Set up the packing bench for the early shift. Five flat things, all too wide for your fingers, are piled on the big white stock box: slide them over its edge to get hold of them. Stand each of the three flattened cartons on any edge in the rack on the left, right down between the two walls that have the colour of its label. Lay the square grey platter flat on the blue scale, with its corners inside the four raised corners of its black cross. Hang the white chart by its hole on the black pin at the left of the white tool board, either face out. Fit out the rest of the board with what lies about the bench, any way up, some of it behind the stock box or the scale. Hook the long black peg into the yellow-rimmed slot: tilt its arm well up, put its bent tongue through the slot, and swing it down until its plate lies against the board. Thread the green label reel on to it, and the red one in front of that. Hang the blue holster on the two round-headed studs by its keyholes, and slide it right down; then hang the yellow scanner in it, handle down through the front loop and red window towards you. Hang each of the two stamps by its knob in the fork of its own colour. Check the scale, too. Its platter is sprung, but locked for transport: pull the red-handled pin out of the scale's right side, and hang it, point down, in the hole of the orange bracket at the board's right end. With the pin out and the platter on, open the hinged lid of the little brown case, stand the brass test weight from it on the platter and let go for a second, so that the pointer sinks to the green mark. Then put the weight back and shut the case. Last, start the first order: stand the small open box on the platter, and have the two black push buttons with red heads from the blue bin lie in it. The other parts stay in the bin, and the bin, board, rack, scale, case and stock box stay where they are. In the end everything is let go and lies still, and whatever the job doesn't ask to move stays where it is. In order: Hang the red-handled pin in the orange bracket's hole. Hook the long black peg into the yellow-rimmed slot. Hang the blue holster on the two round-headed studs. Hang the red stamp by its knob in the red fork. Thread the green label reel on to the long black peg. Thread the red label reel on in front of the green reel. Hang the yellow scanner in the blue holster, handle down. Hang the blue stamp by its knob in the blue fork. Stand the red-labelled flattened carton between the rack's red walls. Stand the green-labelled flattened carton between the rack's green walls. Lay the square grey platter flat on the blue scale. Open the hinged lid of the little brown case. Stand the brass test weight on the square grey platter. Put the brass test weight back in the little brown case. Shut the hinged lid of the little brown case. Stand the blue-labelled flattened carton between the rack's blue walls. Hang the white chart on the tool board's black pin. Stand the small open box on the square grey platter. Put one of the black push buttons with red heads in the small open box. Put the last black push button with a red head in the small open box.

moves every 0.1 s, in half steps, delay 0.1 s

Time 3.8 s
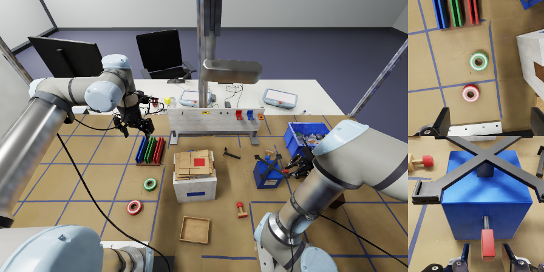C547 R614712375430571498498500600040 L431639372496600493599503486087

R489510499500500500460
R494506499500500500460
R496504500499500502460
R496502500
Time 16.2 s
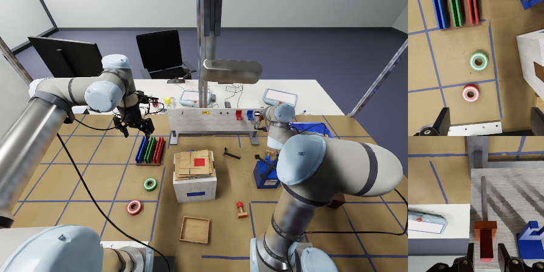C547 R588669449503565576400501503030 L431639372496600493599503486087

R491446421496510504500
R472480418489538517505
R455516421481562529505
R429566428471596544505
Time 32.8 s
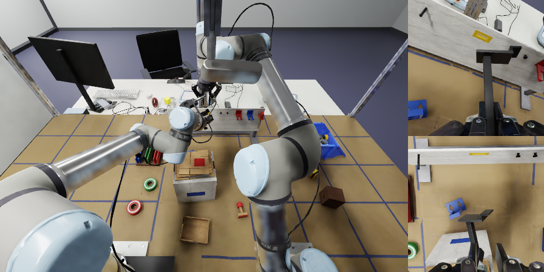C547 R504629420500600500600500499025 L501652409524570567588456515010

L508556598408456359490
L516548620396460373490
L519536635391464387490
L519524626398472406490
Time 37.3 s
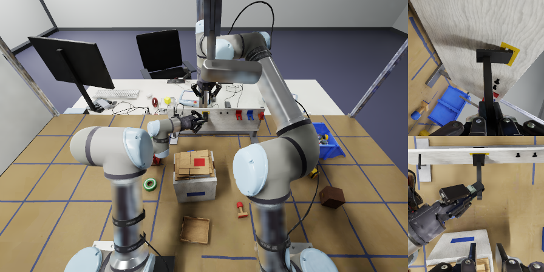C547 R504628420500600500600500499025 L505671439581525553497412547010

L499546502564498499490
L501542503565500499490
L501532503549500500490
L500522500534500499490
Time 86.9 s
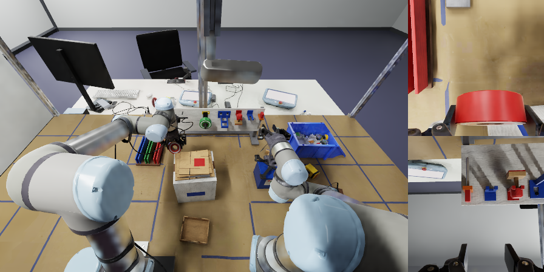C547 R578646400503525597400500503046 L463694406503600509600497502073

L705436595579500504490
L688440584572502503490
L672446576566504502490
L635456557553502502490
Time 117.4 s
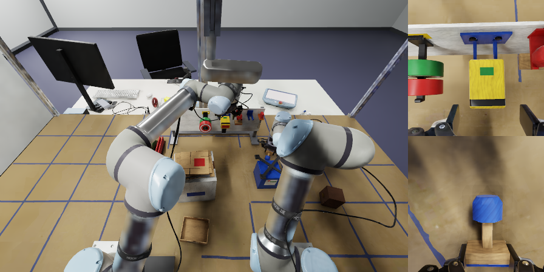C547 R608731423504600502412502547046 L531662431500596529600500500069

R497412496498502504490 L516454419513500500487
R495372497498504508490 L522434386521500499490
R476354481489516535490 L526414352527500500493
R455348464481528560490 L530402329531500500500
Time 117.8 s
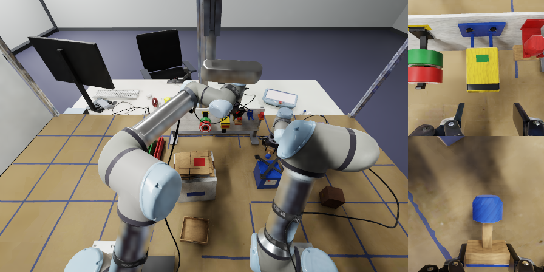C547 R608723422502600501412501547046 L533658423500594533600500500055

R429348446468540585490 L531394314534500499500
R408350433459548603490 L533390306536500500500
R388348425450554612490 L533394311534500499500
R372344422445556618490 L530396316534500499500
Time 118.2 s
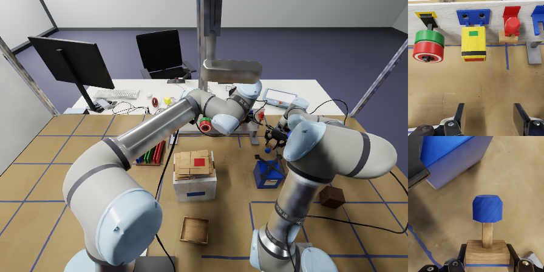C547 R600707416471595491422482560046 L537646401500589546600500500056

R355340422440558615490 L528410339530500499500
R346338424438556614490 L522420359525500499500
R339340428437554607490 L516440394519500498500
R336344430435552602490 L511454420514500498500
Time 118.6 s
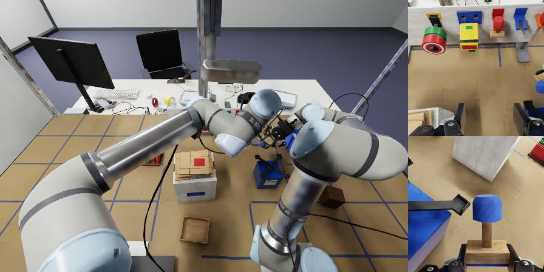C547 R582689405427566482451468581046 L541634381500582557600500500056

R332348433438550592490 L507470450510500498500
R329354434438548583490 L504482471507500499500
R333364440442544569490 L503490486
R334374443445540560490 L502496492
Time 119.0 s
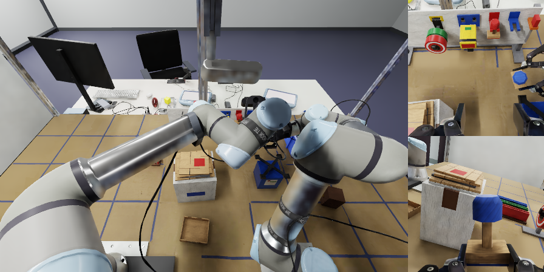C547 R561671397405527487481479596046 L542630374501580560600499500056

R364398454457532545490 L500498496
R391422463465524534490
R429448477478516520490
R458468485487510512490
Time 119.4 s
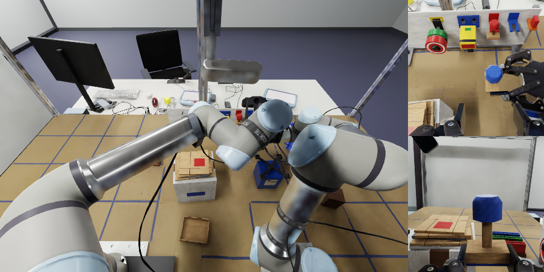C547 R544658391400504498498496600046 L542630373501579561600499500056

R479482494493506505490
R490490497
R496494500
R498496499
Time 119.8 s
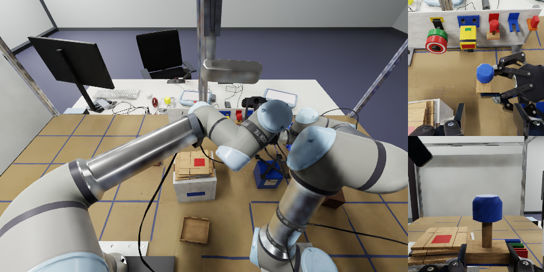C547 R540655389400501501501500600046 L542630373501579561600499500056

hold
hold
hold
hold
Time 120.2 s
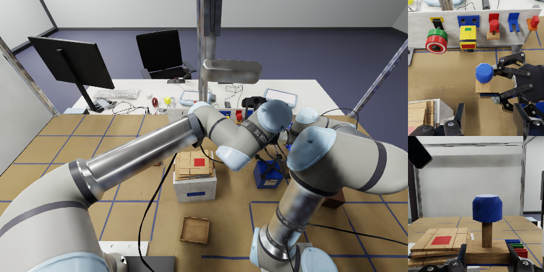C547 R540655389400501501501500600046 L542630373501579561600499500056

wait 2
L500506518498500504500
L500512536
L502524559496502507500
L500536576497502510500
L500548580498502508500
L499556578499502506500
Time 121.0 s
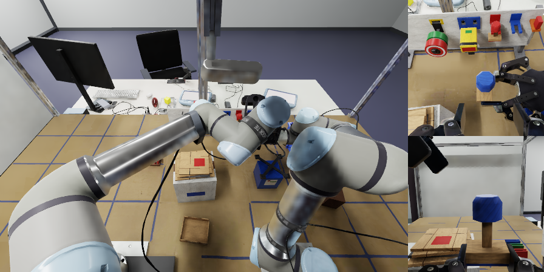C547 R540655389400501501501500600046 L542632379499580560600502499056

L500556567
L500554554
L499548542
L499542533
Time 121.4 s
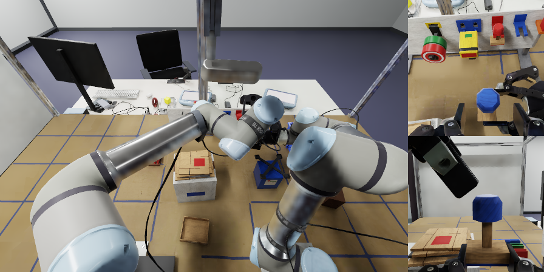C547 R540655389400501501501500600046 L542638388498580560600504499056

L500530522
L500520513
L501514507500500500460
L500508504500500500460
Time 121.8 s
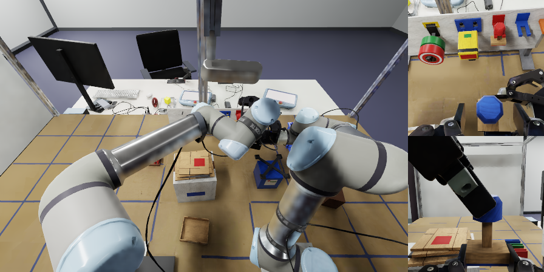C547 R540655389400501501501500600046 L541642391498580560600504498056

L499506502500500500460
hold
L500500500500500500460
L501498498500500500466
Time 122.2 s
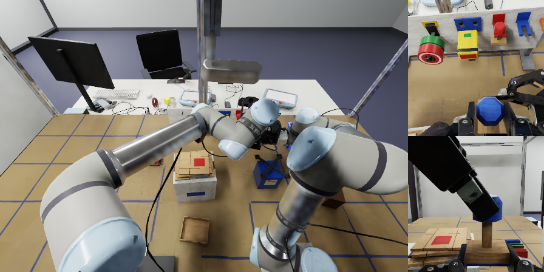C547 R540655389400501501501500600046 L541643391498580560600504498032

L501498498499500502470
L501498498499500502470
L501498498499500502470
hold
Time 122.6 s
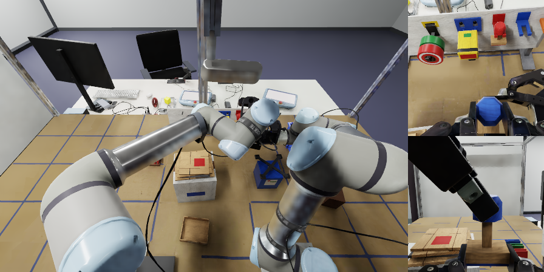C547 R540655389400501501501500600046 L541643391498580560600504498030

hold
hold
hold
hold
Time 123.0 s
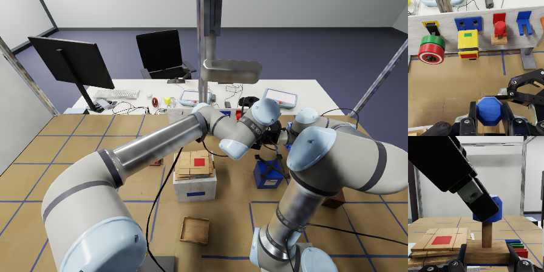C547 R540655389400501501501500600046 L541643391497580560600505499030

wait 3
R499500502500500500516
R501500503500500500516
R501500503500500500516
R502500501500500500516
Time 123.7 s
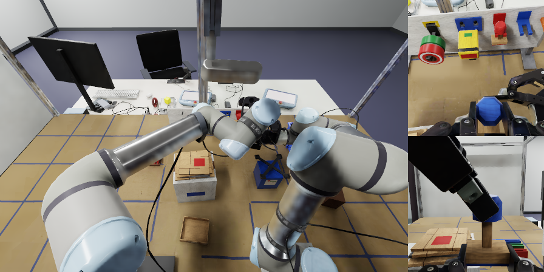C547 R540655389400501501501500600047 L541643391497580560600505499030

R500500500500500500515
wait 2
R523500498
R547500499
R577500499 L509510518
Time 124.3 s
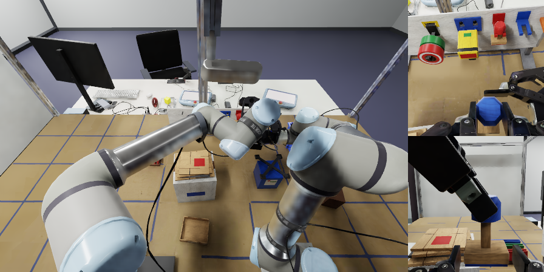C547 R540655389400501501501500600062 L542643391497580560600505498030

R600500501498502499500 L520520537501500498490
R613496503493508492500 L542542573
R617494508485514486500 L561558605500500496490
R642486516469532469500 L580576635
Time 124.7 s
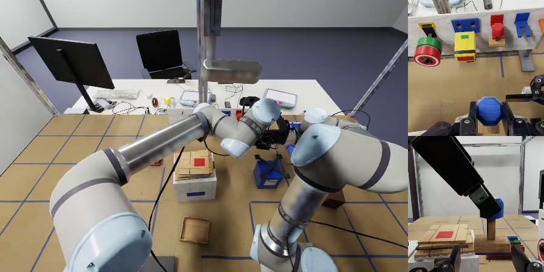C547 R551655390400502502502502600062 L544645395498580560600504498030

R664478520454546454500 L592588654500498496490
R689474526440562441500 L601596668
R708468531431572432500 L605600674503498495490
R719466532427578427500 L602598670
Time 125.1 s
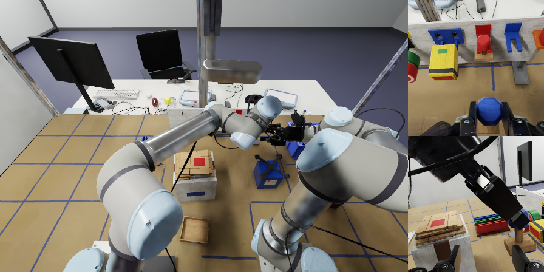C547 R569653392403520515519516597062 L555654412499580560600502499030

R729462535423582423500 L598598661
R706464530430574431500 L579580632500498496490
R683468528439566438500 L560566602
R639472521456552453500 L538544566
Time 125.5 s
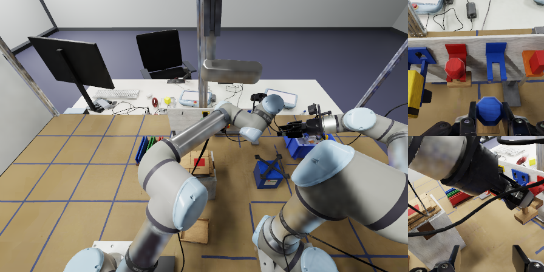C547 R591650395418550529548531582062 L566665432500579561600500499030

R591478515472536470500 L522528540
R552486508486520484500 L512516522
R525492504493510492500 L505510512
R513494502497504496500 L502506505
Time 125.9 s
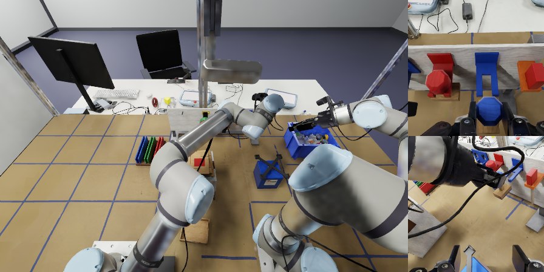C547 R604648397433566533566534567062 L570669438501579561600499500030

R506496501 L501504503
hold
hold
hold
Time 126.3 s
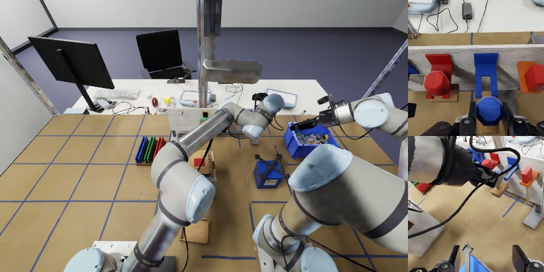C547 R605647398434567534568534566062 L570670439501579561600499500030

hold
hold
hold
L499500502504500500490
L499500506507500499490
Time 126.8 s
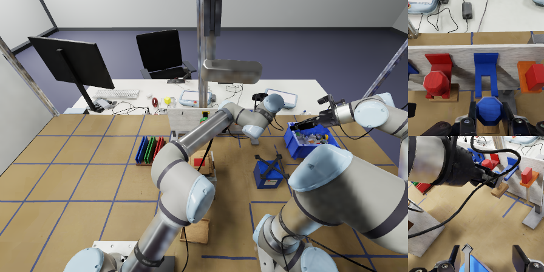C547 R605647398434567534567533566062 L570670439501580561600499500030

L499500511509500500490
L500496513507500499490
L501494516
L502496519
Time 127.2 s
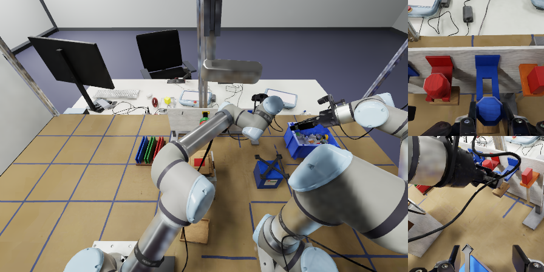C547 R605647398434567534567533566062 L570670440501578563600499500030

L502498523
L501500525
L499500520
L500500513
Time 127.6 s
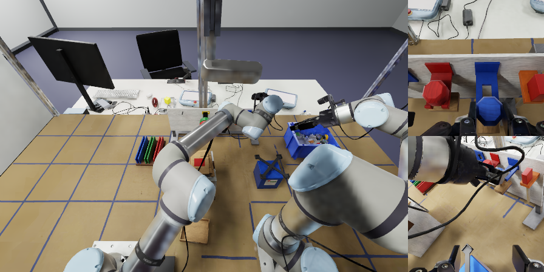C547 R605647398434567534567533566062 L570670442501577564600499500030

L501500507
hold
hold
hold
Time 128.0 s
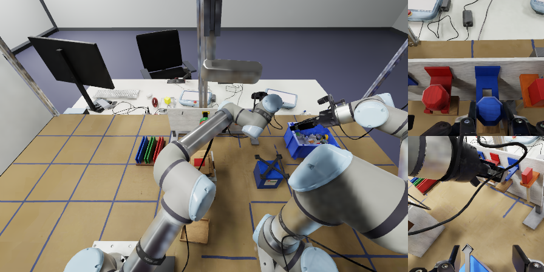C547 R605647398434567534567533566062 L570670443501577564600499500030

hold
L499502515
L501500530
L499502533
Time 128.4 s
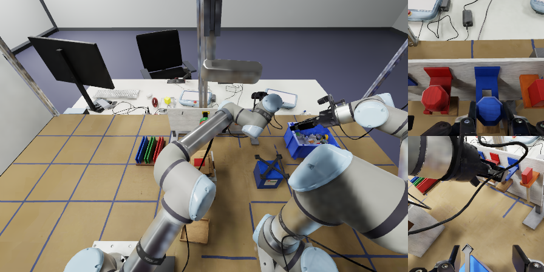C547 R605647398434567534567533566062 L570670444501577564600499500030

L499504533
L499512524
L499518515
L500516509
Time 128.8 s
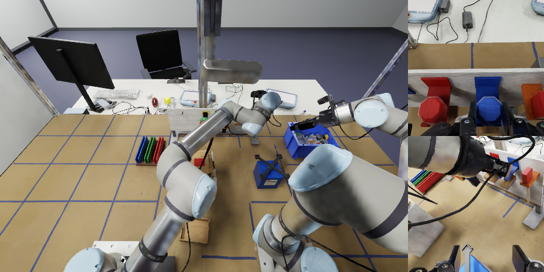C547 R605647398434567534567533566062 L570670448501577563600499500030

L500512504
L501506503500500500516
L500502500500500500516
L500500500500500500516
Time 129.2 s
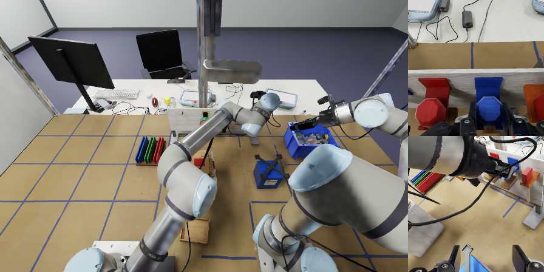C547 R605647398434567534567533566062 L570672448501577563600499500030

L500500500500500500516
L500500500500500500516
hold
hold
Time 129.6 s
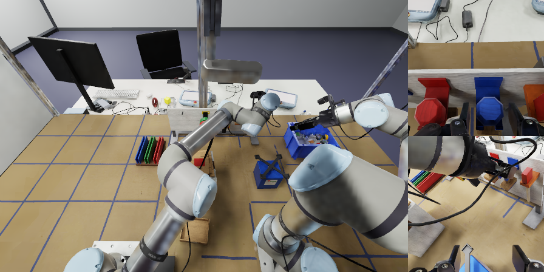C547 R605647398434567534567533566062 L570672449501577563600499500046

hold
L501482485
L499464470
L497440449
L496420433
L482416426496500498540
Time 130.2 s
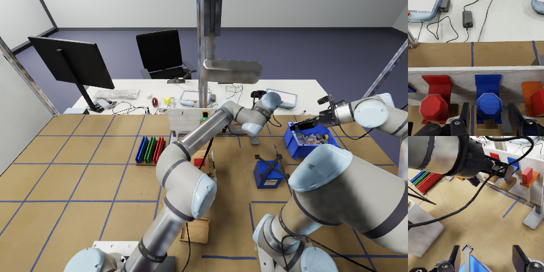C547 R605647398434567534567533566062 L570669446501577563600499500046

L468418421492498498540
L432416408483498498540
L404412393476496499540
L375408379469496500534
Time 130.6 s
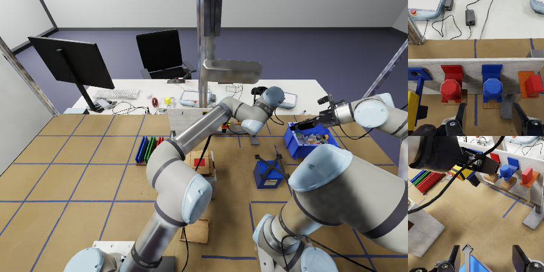C547 R605647398434567534567533566062 L567660438501579562600499500053

L357404370464496500519
L348402362461496498500
L342400360461496498500
L341400357459494497500
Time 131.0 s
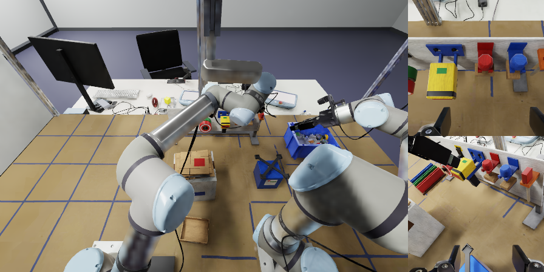C547 R605647398434567534567533566062 L550648422500587549600499502086

L340398356459494497500
L340398356458494499500
L340398356460494500500
L341398357460496500500
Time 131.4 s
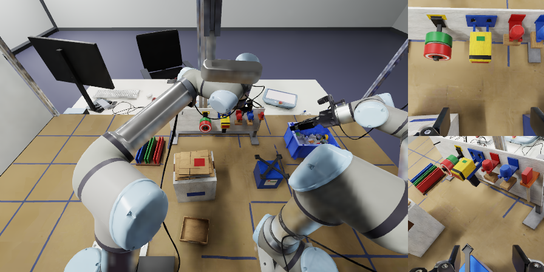C547 R605647398434567534567533566062 L531635405500594533600498505087

L341400357461496498500
L347402360461496498500
L349404363461496498500
L366416379465496498500
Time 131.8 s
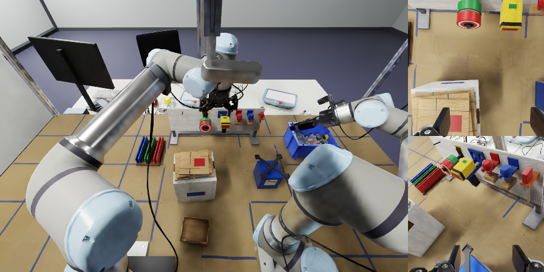C547 R605647398434567534567533566062 L512623389500599517600499507087

L383424394470496498500
L411440419479496498500
L435454438483498498500
L457470460489498499500
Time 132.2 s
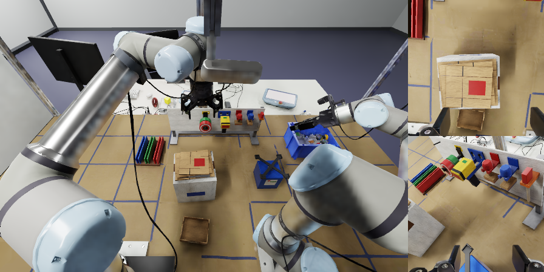C547 R605647398434567534567533566062 L498614376500600504600499508087

L474482476494498499500
L487488487
L493494492
L497496496
